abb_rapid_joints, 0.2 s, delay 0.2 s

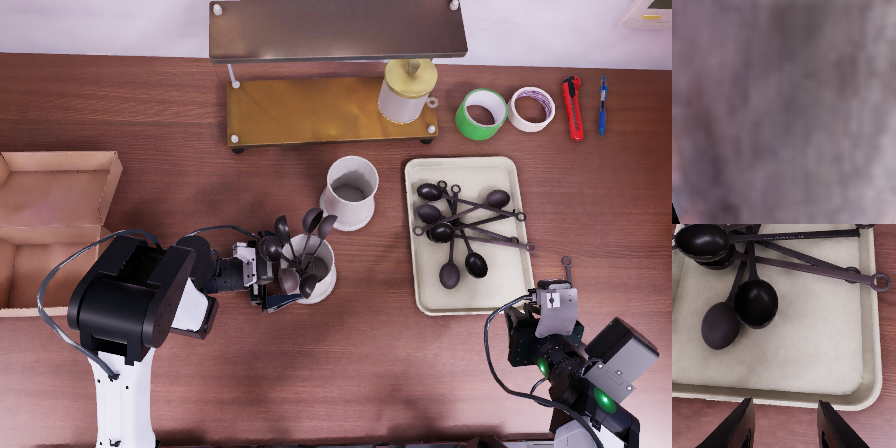R joints -40 58 26 -27 -29 -35, 237 -333 102, 66 10 -74, 9 -100 -5, 33. L joints -13 138 38 88 73 11, 313 16 51, 8 -100 -5, -100 -8 0, 84. Camera 150 2 864, 29 -5 -96, -1 -100 5
T_ROB_R: MoveAbsJ [-39.8,58.3,26.3,-26.5,-29.4,-34.6], vmax, fine, tool0;
T_ROB_R: g_MoveTo 32.5;
T_ROB_L: MoveAbsJ [-13.0,137.7,38.2,88.4,73.0,10.9], vmax, fine, tool0;
T_ROB_L: g_MoveTo 83.9;

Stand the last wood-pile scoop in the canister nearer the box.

T_ROB_R: MoveAbsJ [-52.3,72.1,34.6,-27.7,-30.6,-48.8], vmax, fine, tool0;
T_ROB_R: g_MoveTo 31.9;
T_ROB_L: MoveAbsJ [-12.9,136.8,38.0,86.6,72.6,11.3], vmax, fine, tool0;
T_ROB_L: g_MoveTo 70.1;
